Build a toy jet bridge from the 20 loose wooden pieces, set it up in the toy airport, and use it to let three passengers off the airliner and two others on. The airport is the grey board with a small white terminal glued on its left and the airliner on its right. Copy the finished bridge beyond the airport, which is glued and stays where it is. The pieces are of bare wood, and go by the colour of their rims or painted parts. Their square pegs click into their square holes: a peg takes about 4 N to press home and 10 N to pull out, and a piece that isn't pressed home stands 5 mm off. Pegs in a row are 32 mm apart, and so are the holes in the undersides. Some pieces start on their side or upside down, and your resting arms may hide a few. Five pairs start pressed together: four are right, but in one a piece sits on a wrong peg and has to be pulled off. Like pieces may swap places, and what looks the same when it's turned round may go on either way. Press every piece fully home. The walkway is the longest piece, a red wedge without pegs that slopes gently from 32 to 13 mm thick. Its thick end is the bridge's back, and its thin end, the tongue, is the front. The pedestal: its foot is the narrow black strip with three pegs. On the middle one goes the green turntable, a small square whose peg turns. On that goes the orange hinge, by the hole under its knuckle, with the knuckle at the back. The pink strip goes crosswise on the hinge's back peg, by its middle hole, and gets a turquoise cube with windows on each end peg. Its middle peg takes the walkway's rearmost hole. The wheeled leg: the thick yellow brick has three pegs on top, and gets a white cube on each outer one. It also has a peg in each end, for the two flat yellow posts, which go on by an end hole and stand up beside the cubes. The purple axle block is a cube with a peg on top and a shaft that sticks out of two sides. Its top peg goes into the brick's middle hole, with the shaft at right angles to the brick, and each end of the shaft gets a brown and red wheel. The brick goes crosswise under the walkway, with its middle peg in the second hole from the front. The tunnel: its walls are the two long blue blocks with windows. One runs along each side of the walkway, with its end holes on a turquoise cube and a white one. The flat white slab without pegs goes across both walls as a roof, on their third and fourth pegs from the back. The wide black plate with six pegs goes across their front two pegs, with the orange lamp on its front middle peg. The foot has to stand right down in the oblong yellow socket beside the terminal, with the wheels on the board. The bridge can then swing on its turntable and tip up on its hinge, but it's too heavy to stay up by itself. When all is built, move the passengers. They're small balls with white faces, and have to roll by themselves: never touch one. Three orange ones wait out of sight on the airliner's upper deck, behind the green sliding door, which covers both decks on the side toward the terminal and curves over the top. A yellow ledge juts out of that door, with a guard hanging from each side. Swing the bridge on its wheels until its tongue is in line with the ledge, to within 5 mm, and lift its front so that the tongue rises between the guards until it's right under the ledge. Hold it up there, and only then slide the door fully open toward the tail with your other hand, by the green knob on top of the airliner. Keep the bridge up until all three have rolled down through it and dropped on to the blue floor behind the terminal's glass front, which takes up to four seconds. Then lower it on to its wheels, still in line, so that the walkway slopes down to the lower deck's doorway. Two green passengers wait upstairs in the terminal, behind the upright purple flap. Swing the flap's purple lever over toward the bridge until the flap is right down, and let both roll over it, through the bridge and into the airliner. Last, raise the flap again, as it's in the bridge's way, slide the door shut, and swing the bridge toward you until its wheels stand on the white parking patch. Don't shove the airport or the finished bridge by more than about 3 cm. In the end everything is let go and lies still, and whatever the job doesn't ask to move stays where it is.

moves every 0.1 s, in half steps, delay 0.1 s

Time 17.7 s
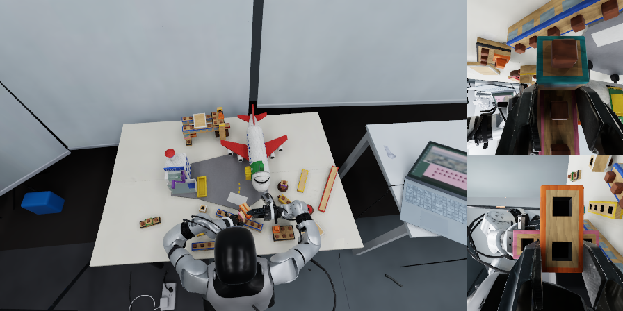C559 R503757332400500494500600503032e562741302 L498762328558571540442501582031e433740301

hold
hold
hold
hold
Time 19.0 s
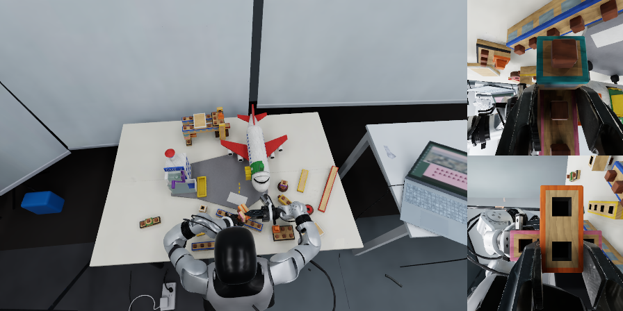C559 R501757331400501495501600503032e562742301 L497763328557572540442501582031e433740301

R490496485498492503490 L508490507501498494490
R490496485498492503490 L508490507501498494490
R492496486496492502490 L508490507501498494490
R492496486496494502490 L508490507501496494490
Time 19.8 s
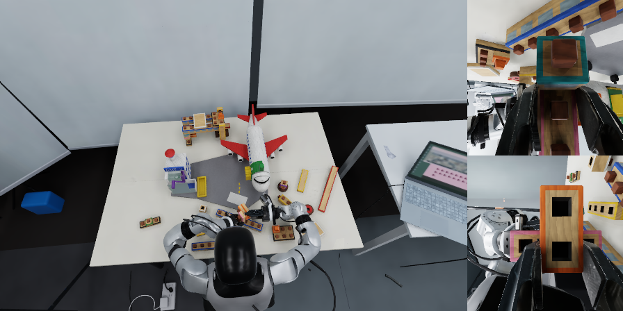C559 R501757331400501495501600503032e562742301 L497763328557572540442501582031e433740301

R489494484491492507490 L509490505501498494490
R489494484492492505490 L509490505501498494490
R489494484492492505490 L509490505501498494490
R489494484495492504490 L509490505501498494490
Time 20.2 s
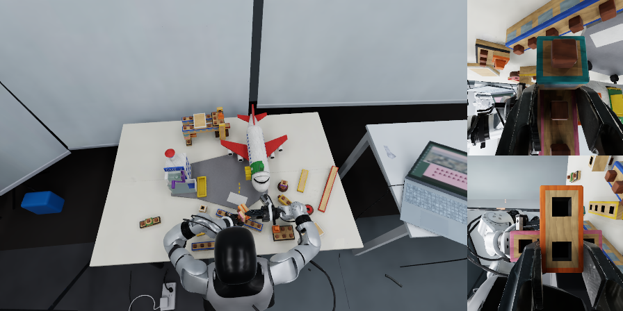C559 R501757331400501495501600502032e562742301 L497763328557572540442501582031e433740301

R489494484495492504490 L509490505501498494490
R489494484495492504490 L509490505501498494490
R490494485495492504490 L509490505501498494490
R490494485495492504490 L510490506501498494490
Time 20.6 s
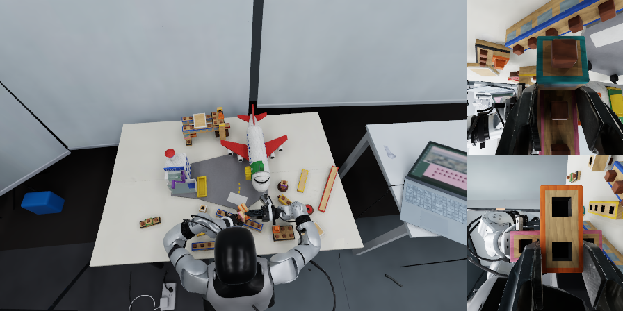C559 R501757331400501496501600502032e562742301 L497763328557572540442501582031e433740301

R490494485495492504490 L510490506501498494490
R490496482498490508490 L509490505501498494490
R491496481498490511490 L509490505501498494490
R491496481501490510490 L509490505501498494490
R493496484501490510490 L508490507501496494490
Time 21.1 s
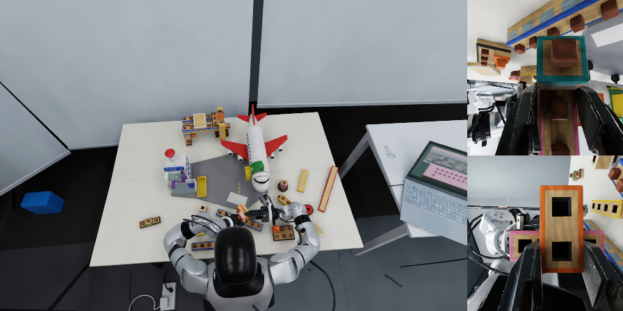C559 R500757330400498494498600502032e562742301 L498763328558571539443501582031e433740301

R493496484500492507490 L508490507501496494490
R492496486499492506490 L508490507501496494490
R492496486497492505490 L508490507501496494490
R492496486497492505490 L508490510501496494490
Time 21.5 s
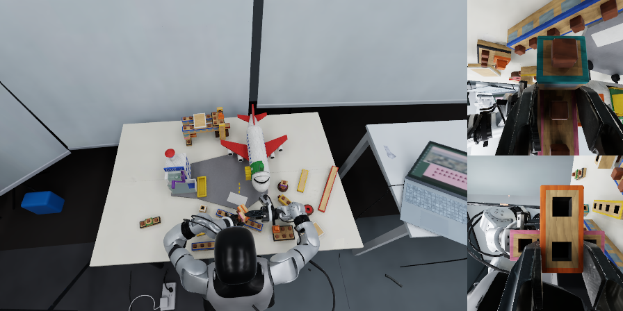C559 R500757330400497493496600504032e561743301 L498763328558572540443500582031e433740301

R492496486497494505490 L508490510500496493490
R492496486495494504490 L509490508500496493490
R492496486495494504490 L508488507500496493490
R492496486495494504490 L509488508501496494490
R492496486495494504490 L508488510501496494490
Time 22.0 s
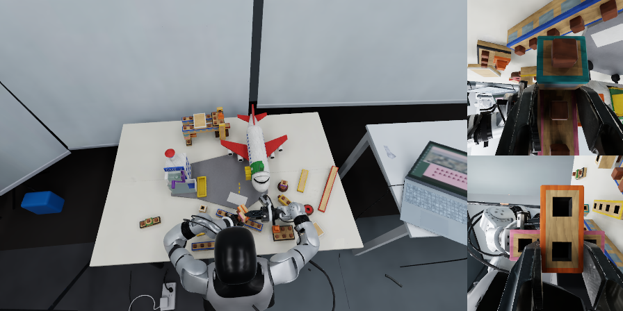C559 R500757330400497493496600504032e561743301 L497763328557572540443500582031e433740301

R495496492498496503490 L506494506500498496490
R499498497499498502490 L503498502499498497490
R501500503500500500490 L500502500500500500490
L501502498
R501500503500502500521
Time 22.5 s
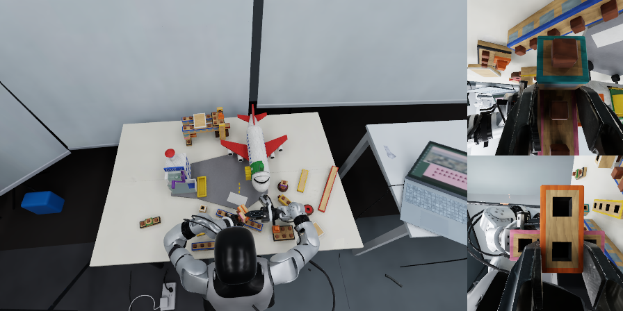C559 R500757330400497493496600504032e561743301 L498763328557572540443500582031e433740301

R501498503500500500521
R499498502500500500517
hold
hold
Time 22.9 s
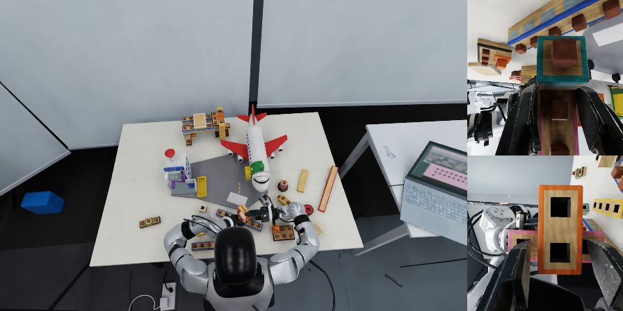C559 R500757330400497492496600504051e561743301 L498763328558571540443501582031e433740301

hold
hold
hold
hold
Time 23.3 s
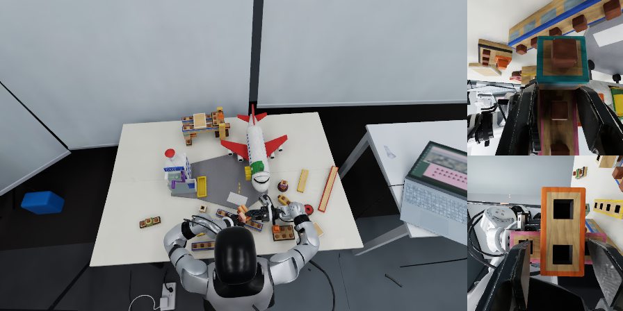C559 R500757330400496492496600504052e561743301 L498763328558571539443501582031e433740301

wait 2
R518500501
R536500503
R562506502 L491482504495500485490
R577510504 L483464506492500470490
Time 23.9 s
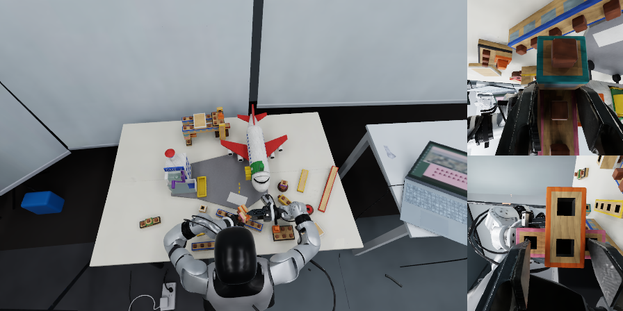C559 R504756330400495493495600504052e562741301 L498763327559571539443502582031e433740301

R557510501 L484464511495498474490
R528510500 L487454513497500470490
R508506498 L486450512495502465490
R505506499 L479448516492498458490
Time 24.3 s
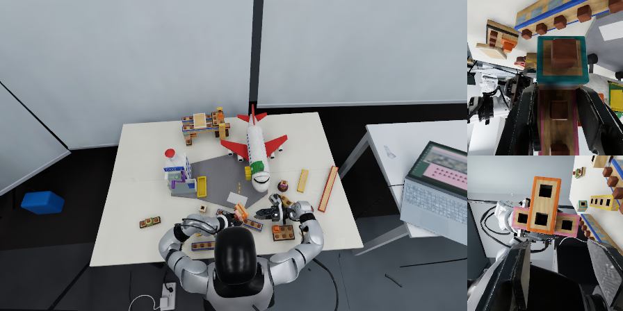C559 R512757331400495492495600504052e564738302 L495758328570563534445516582031e428741296

R504504500 L481446517492498455490
R504504500 L489454514490500454490
R504504500 L493464512490500454490
L502478508490500454490
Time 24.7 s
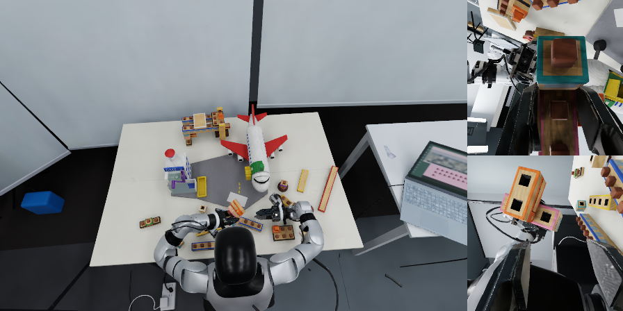C559 R512757331400496493496600504052e564738302 L492752329583546530451536580031e425743289

L510486503490500454490
L510488503490500454490
L505486503492502455490
L495478504492502455490
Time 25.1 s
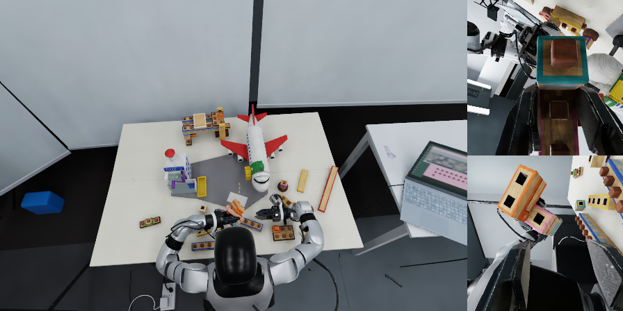C559 R512758331400496493496600504052e564738302 L494751329593525527463553576031e426749283

Re503490502 L487472506493502454490
Re503488502 L480462507495502453490
L474458508495502453490
L470452508496502451490e497500489
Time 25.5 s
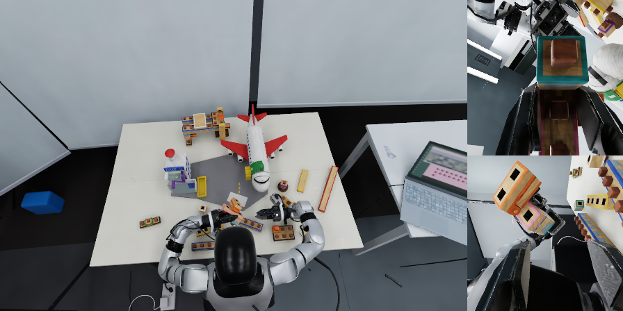C559 R513758331400497492497600504052e565737302 L492747330597502525480565573031e428752279

L466448506495502450490e496500491
L465444505495504450490
L463444504495504450490
L458442508496502449490
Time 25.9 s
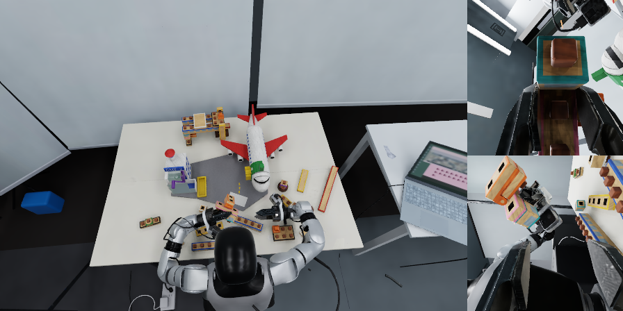C559 R512758331400496493496600504052e565737302 L487740331594477525498570571031e427753277

L456440507496502449490
L452442506497502450490
L449442507497502450490
L447446508497502450490
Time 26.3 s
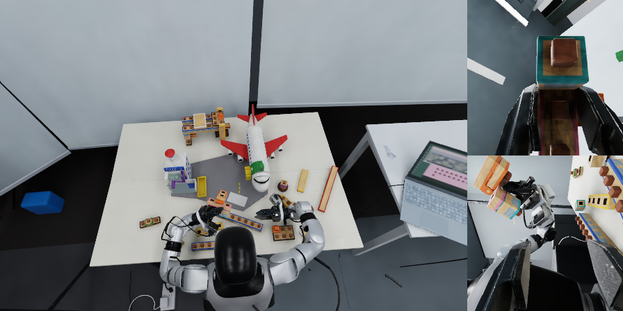C559 R512758331400496493496600504052e565737302 L480731333585453525518569570031e429754277

L445448507496502449490
L443452506497502450490
L441454505497502450490
L439458505497502450490
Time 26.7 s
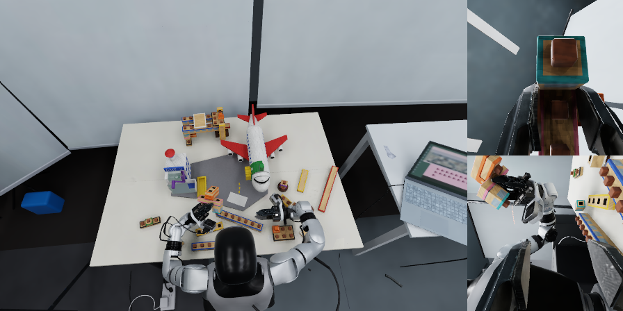C559 R512758331400496493496600504052e565737302 L471724335568432527536564568031e431756278

L436460506497502450490
L433464507497502450490
L430468508499502451490
L433474507500500453490
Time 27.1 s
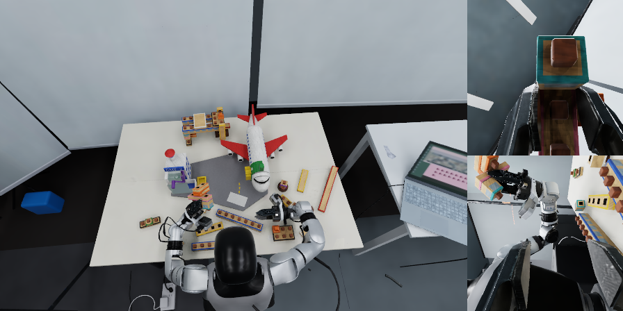C559 R512758331400496493496600504052e565737302 L461719336547417530551553567031e433757278

L440480504499500458490
L450484503498500464490
L468488499500502477490
L474492501500502481490
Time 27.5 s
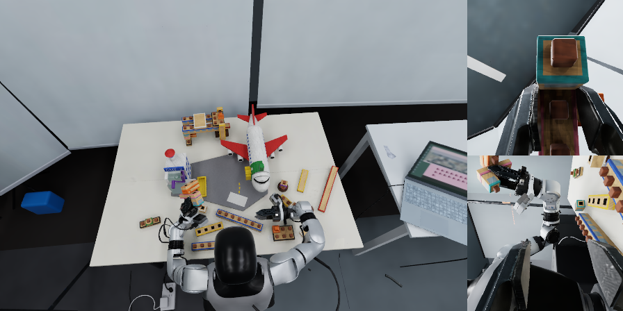C559 R512758331400496493496600504052e565737302 L452716338528409531560542568031e434758279

L478494501500502484490
L477492500501502482490
L479492499502502485490
L479492499502502485490
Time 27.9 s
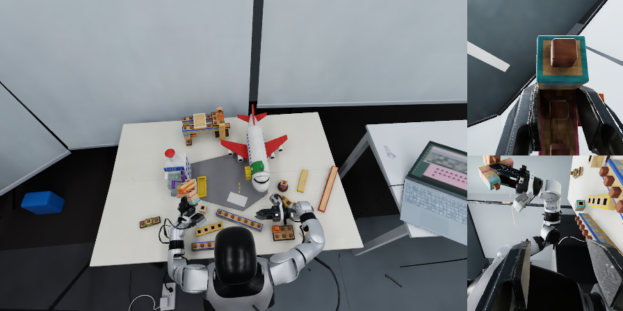C559 R512758331400496493496600504052e565737302 L448716339520408533563538568031e435758279

L479492499502502485490
L479492499502502485490
L485492498503504488490
L492494498502504492490
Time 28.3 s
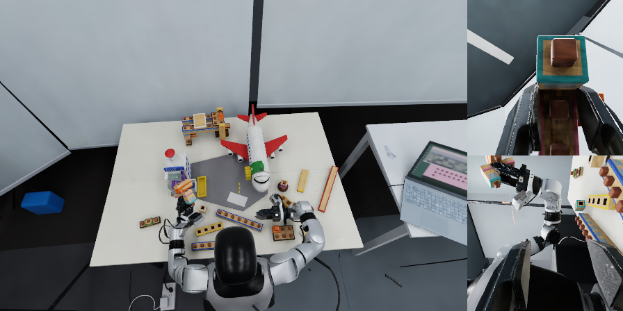C559 R512758331400496493496600504052e565737302 L445715339514407533565534568031e435758279

L498494496503504495490
L500494496
L500494496
L500494496
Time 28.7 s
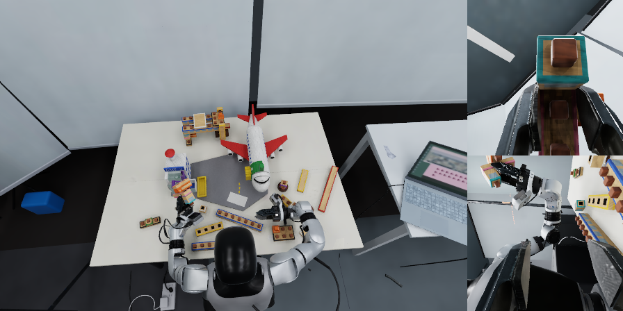C559 R512758331400496493496600504052e565737302 L444715339512406533566532568031e435758280

L502494497
L501496498
hold
hold
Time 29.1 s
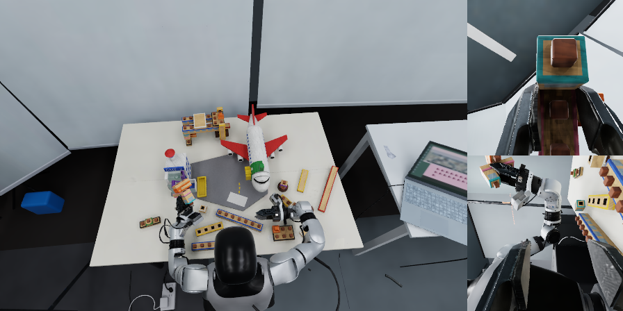C559 R512758331400496493496600504052e565737302 L444715339511406532567531568031e436758280

hold
hold
L475500504498498485490
L447500508495498469490
L426502512495496457490
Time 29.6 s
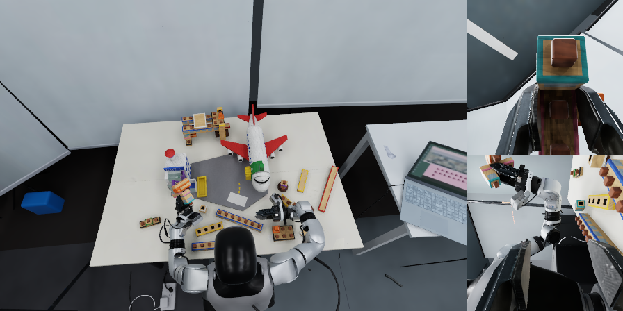C559 R512758331400496493496600504052e565737302 L442714339507405532568528568031e436758280

L418506512494494455490
L421508511494494455490
L421510511493494454490
L423512512492492455490
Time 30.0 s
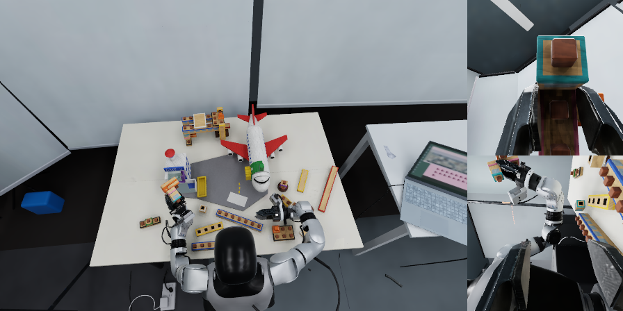C559 R512758331400496493496600504052e565737302 L429715340481408534572511569031e438759280

L428514511492492455490
L435514508493492456490
L440516507493492456490
L445518507492490458490
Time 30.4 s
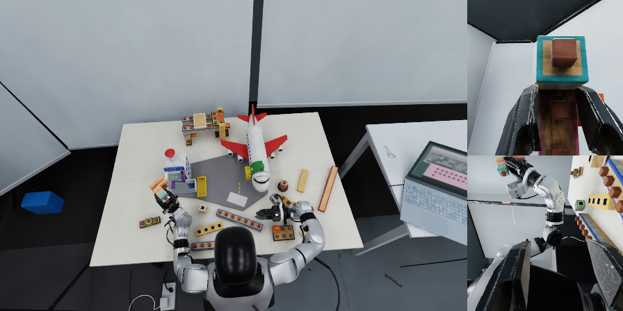C559 R512758331400496493496600504052e565737302 L417718342455419536569494572031e440761281

L449518507489490459490
L454520507489490459490
L456520507489490459490
L461524507489490459490
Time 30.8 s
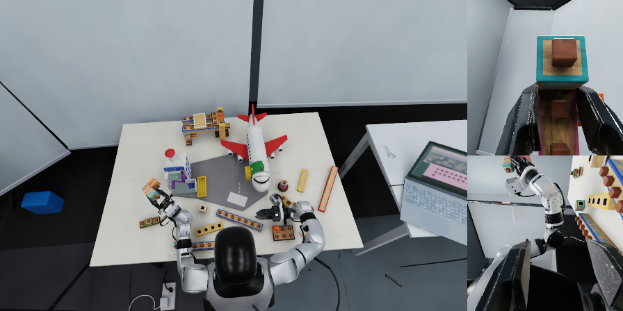C559 R512758331400496493496600504052e565737302 L408721343433436537561480577031e443762281

L465524505488488461490
L470528503487488462490
L473528503487488462490
L476530502486488461490
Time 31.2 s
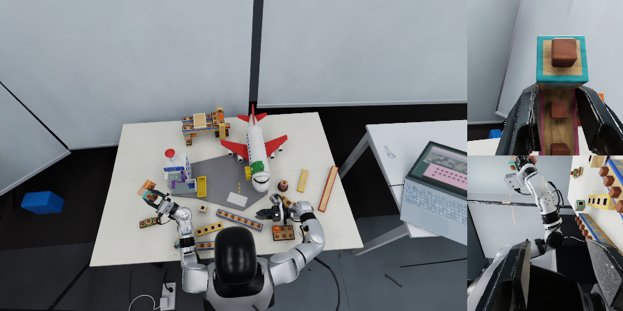C559 R512758331400496493496600504052e565737302 L401726344416458535549471582031e447762284

L477530503486486461490
L480532502486486461490
L483534501485486463490
L484536500483488462490
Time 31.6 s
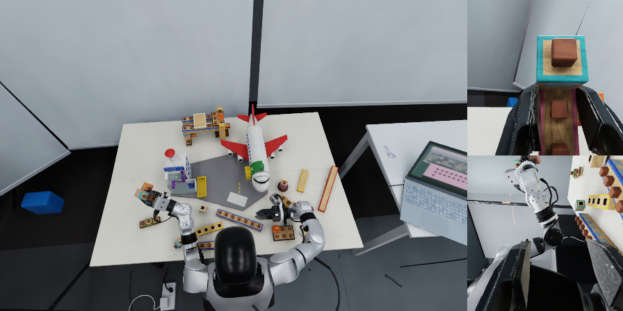C559 R512758331400496493496600504052e565737302 L397732344406483529533467588031e449761289

L486536501483488462490
L486538501483488462490
L487540499483488462490
L488544500481490461490
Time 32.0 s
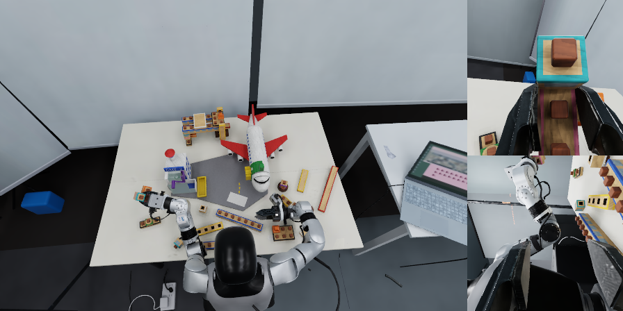C559 R512758331400496493496600504052e565737302 L393738344403509522518468593031e451757295

L490546501480492460490
L493546500480494460490
L494548499479494462490
L498550496477496463490
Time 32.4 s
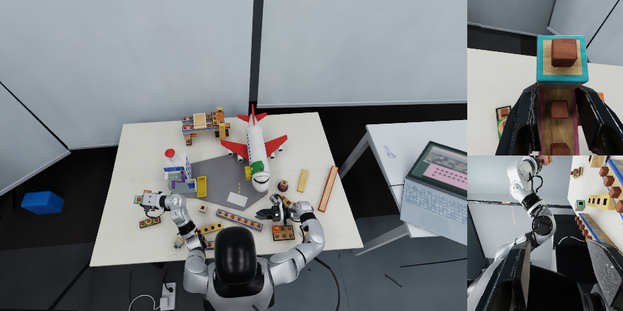C559 R512758331400496493496600504052e565737302 L391746343407535513504474597031e452753301

L499550495476498462490
L505550491476504465490e507476523
L508546491480506472490e509482517
L511540490480508479490
